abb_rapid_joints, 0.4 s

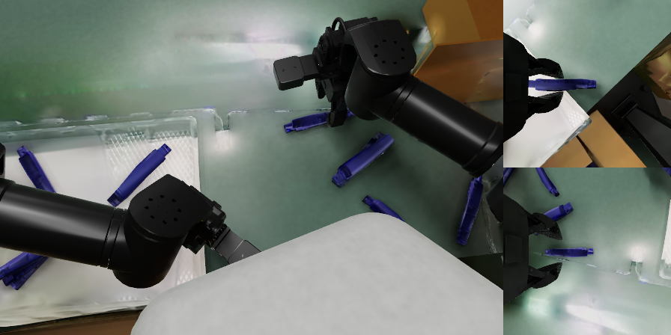R joints -54 -32 66 -84 29 38 85, 506 -194 73, 0 0 -100, 99 11 0, 59. L joints 95 144 56 -134 -2 57 -52, 267 96 51, 0 1 -100, -69 72 1, 34. Camera 144 21 869, 30 -4 -95, -13 -99 0
T_ROB_R: MoveAbsJ [-54.2,-32.0,65.6,-83.5,29.3,38.3,85.0], vmax, fine, tool0;
T_ROB_R: g_MoveTo 59.3;
T_ROB_L: MoveAbsJ [95.3,144.2,56.0,-133.9,-2.2,57.2,-52.1], vmax, fine, tool0;
T_ROB_L: g_MoveTo 34.2;

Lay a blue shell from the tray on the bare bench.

T_ROB_R: g_MoveTo 58.1;
T_ROB_L: MoveAbsJ [99.4,154.6,62.3,-128.0,0.7,62.2,-53.8], vmax, fine, tool0;
T_ROB_L: g_MoveTo 0.0;
